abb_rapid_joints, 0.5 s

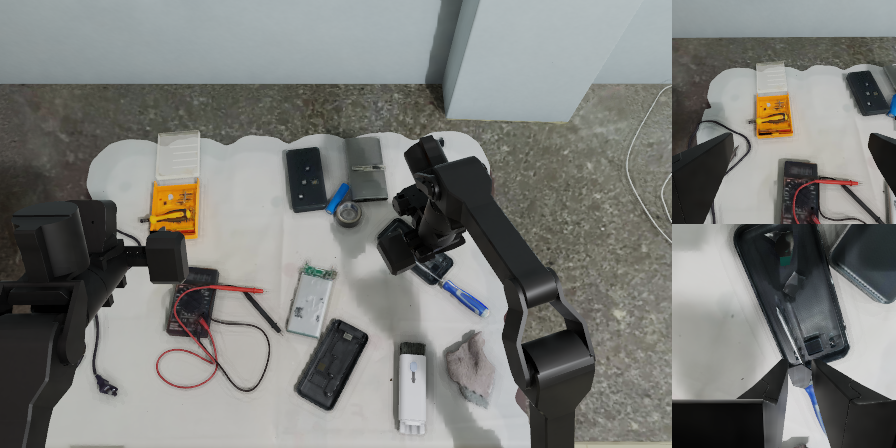R joints 18 128 110 -72 0 -8, 416 -150 78, 2 1 -100, 44 -90 0, 12. L joints 1 68 73 -44 0 1, 350 284 293, 77 1 -63, 0 -100 -1, 86. Camera 44 8 924, 45 0 -89, 0 -100 0
T_ROB_R: MoveAbsJ [17.8,127.5,110.4,-71.8,0.1,-8.4], vmax, fine, tool0;
T_ROB_R: g_MoveTo 12.3;
T_ROB_L: MoveAbsJ [0.6,68.5,72.8,-43.5,0.0,0.9], vmax, fine, tool0;
T_ROB_L: g_MoveTo 85.8;

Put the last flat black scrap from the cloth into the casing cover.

T_ROB_R: MoveAbsJ [16.6,138.4,115.8,-66.3,0.0,-9.9], vmax, fine, tool0;
T_ROB_R: g_MoveTo 0.0;
T_ROB_L: g_MoveTo 86.0;
